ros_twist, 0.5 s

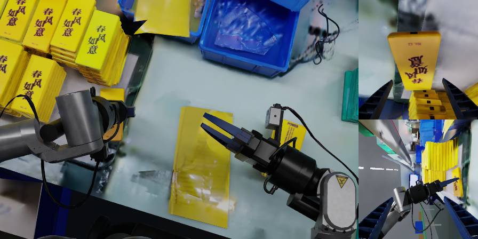R 341 -19 234, 26 96 0, 0 0 -100, 96. L 350 240 56, 33 9 -94, -27 96 -1, 93. Camera 175 -6 1013, 20 6 -98, 28 -96 0

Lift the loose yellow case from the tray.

right_twist: {linear: {x: 0.000, y: 0.000, z: 0.000}, angular: {x: 0.00, y: 0.00, z: 0.00}}
right_gripper: {position: 0.096}
left_twist: {linear: {x: 0.003, y: 0.000, z: -0.017}, angular: {x: 0.00, y: 0.00, z: 0.00}}
left_gripper: {position: 0.092}
